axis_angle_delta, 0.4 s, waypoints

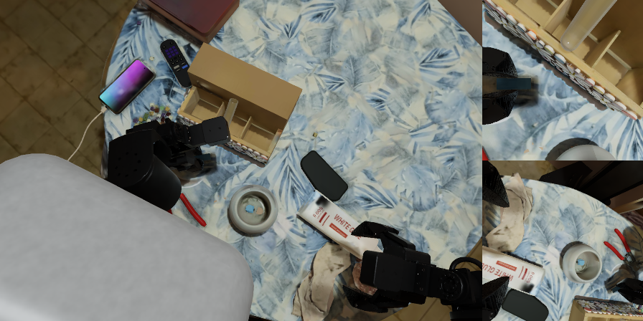R 279 -225 183, -21 36 -91, 87 50 0, 92. L 244 153 25, 19 -15 -97, -60 -80 0, 16. Camera 187 -37 917, 13 12 -98, 67 -74 0

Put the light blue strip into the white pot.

right position: 0.0 0.1 0.0; rotation: -0.78 -0.63 -0.07 0.9; gripper: 9.2
left position: 0.4 -1.7 4.0; rotation: 0.03 -0.02 -1.00 17.8; gripper: 0.0
